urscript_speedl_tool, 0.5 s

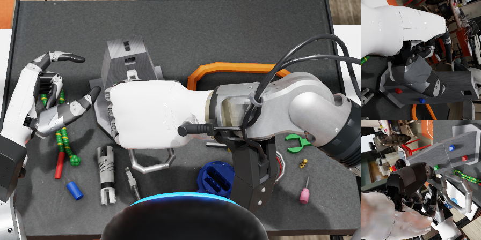R -32 621 289, -16 85 49, -96 -2 -27, 13, tips 5 87 180, -5 117 177, -14 82 116, -32 84 115, -51 89 116. L -116 637 363, 88 -5 48, 48 14 -87, 43, tips -2 -67 185, -12 -128 180, -21 -81 116, -38 -83 114, -56 -87 113. Camera 861, 3 91 42, 100 -3 0

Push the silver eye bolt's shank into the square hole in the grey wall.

speedl(in_tool([-0.001, 0.000, 0.001, 0.00, 0.00, 0.00]), a=5) # right
rq_move(255) # right
set_thumb([0.000, 0.000, 0.000]) # right
set_index([0.000, 0.000, 0.000]) # right
set_middle([0.000, 0.000, 0.000]) # right
set_ring([0.000, 0.000, 0.000]) # right
set_little([0.000, 0.000, 0.000]) # right
speedl(in_tool([0.001, 0.001, 0.004, -0.01, -0.04, 0.04]), a=5) # left
rq_move(149) # left
set_thumb([0.000, 0.000, 0.000]) # left
set_index([0.000, 0.000, 0.000]) # left
set_middle([0.000, 0.000, 0.000]) # left
set_ring([0.000, 0.000, 0.000]) # left
set_little([0.000, 0.000, 0.000]) # left
